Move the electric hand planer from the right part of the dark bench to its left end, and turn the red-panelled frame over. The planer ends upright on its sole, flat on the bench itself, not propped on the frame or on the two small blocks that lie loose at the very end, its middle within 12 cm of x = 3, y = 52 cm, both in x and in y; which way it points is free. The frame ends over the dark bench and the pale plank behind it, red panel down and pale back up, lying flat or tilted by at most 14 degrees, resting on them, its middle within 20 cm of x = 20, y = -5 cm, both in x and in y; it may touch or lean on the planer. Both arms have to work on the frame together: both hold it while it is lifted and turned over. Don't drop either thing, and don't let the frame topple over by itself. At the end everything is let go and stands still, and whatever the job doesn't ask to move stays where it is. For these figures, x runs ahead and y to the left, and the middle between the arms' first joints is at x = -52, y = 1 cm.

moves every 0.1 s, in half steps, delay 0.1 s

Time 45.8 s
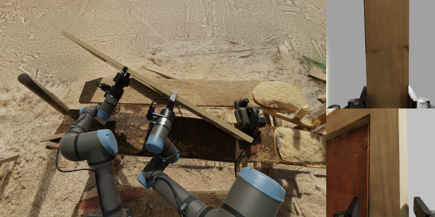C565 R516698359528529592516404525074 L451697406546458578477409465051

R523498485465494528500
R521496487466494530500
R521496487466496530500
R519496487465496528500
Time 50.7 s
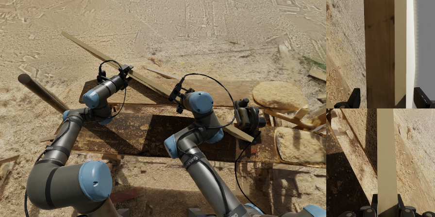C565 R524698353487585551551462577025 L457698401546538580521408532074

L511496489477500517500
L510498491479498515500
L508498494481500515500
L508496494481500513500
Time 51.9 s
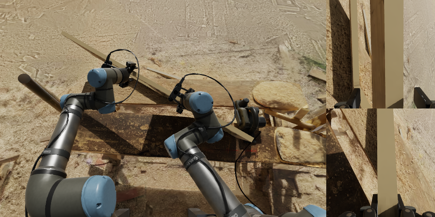C565 R524698353487585551551462577025 L461698397533572561540431560074

L502502498486500509490
L504502498485500511490
L504504496485500511500
L504502498487500511500
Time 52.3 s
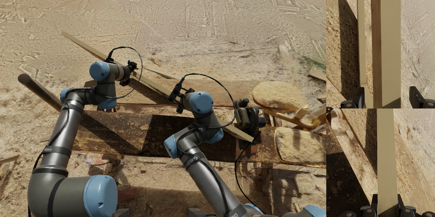C565 R524698353487585551551462577025 L461698397528579555544438565064

L502502498481500513491
L502502496477500515491
L502502496475500515491
L502502498481500513488
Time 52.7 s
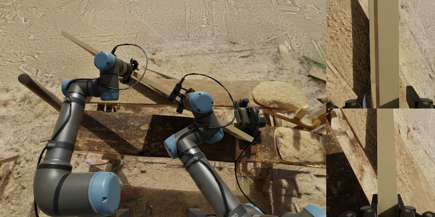C565 R524698353487585551551462577025 L462698396521587544549451572055

L502504500483500511489
L500504500490500509479
L500502500494500504489
L500502500498500502460
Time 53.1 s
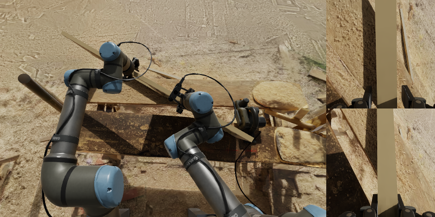C565 R524698353487585551551462577025 L462698395515592536552462576039

L500500500498500500464
L500504500500500500466
L500502500500500500475
L500502500500500500475
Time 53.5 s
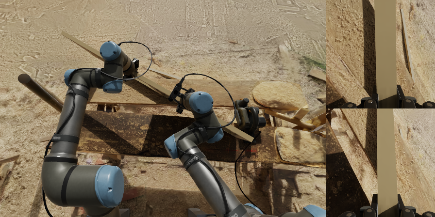C565 R524698353487585550551462577025 L462698395514592536552462577025

L500502500500500500475
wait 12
R498502498 L498504500
R496502496 L498504498
R496504492502500498490 L496506494502500498490
R493504490 L493508490
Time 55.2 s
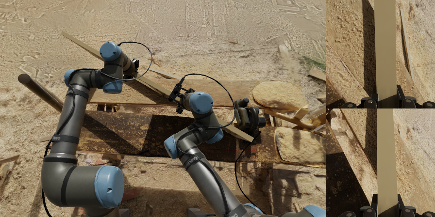C565 R524698353487585551551462577025 L462698395514592536552462576025

R491506486504500498490 L491508488504500496490
R491506486504500498490 L491508486504500496490
R489508483506500496490 L491510484506500496490
R489508485506500496490 L491510486506500496490
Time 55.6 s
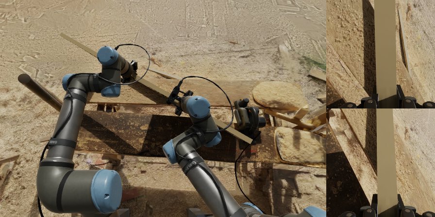C565 R523699351489584553551459576025 L460699393516591539551459575025

R489508483506500496490 L489510485506500496490
R489508483506500498490 L489510485506500496490
R487510479508500496490 L489512481508500494490
R485512477508500496490 L487514479508500494490
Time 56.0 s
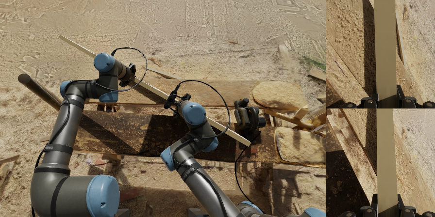C565 R521701348491582556550455574025 L458701390519589542550454574025

R485514475510500493490 L485516477510500491490
R485514475510500493490 L485516477510500493490
R483516475510500493490 L485516477510500493490
R485514475508500494490 L485514479508500494490
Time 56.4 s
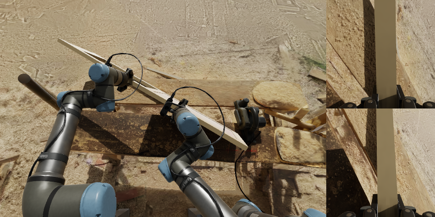C565 R518704344494579561548448571025 L455704386522585547548448571025

R483514475508500494490 L485514477508500494490
R487510481506500496490 L489510483508500494490
R487510483508500496490 L489512483508500496490
R487512483510500495490 L489512483510500493490
